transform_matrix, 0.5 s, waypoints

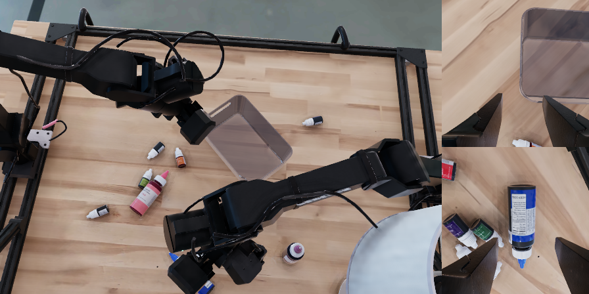R -213 24 103, -29 20 -94, -73 59 35, 42. L 97 81 146, 33 -41 -85, -72 -69 5, 31. Camera -306 -2 912, 38 2 -92, 8 -100 1
right matrix: -0.624 -0.726 -0.289 -0.213 -0.781 0.591 0.202 0.024 0.024 0.352 -0.936 0.103; gripper: 0.042
left matrix: 0.610 -0.720 0.332 0.097 -0.594 -0.692 -0.409 0.081 0.524 0.052 -0.850 0.146; gripper: 0.031

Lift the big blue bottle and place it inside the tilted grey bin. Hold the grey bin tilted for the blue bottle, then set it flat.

right matrix: -0.623 -0.723 -0.298 -0.230 -0.781 0.593 0.196 0.051 0.035 0.354 -0.934 0.027
left matrix: 0.618 -0.721 0.314 0.125 -0.607 -0.691 -0.392 0.040 0.499 0.052 -0.865 0.069; gripper: 0.030
